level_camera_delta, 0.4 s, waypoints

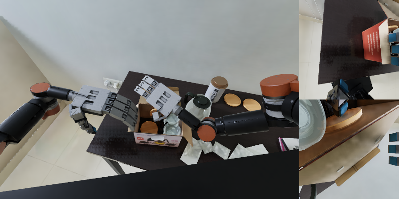R 20 594 426, 11 89 44, 29 40 -87, 130, tips -104 -34 149, -155 -189 134, -125 -205 133, -98 -226 129. L -188 551 289, 1 100 -1, 94 -1 34, 136, tips -103 40 146, -153 198 131, -124 217 129, -89 224 132. Base. Head -8 52. Camera 682, 0 79 61, 100 0 0

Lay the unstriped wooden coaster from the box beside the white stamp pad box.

R500474501500502500501t500500500i500501500m501501500 L500500500500500500499t500500500i500500500m500500500r500499500 B500500500 E501500
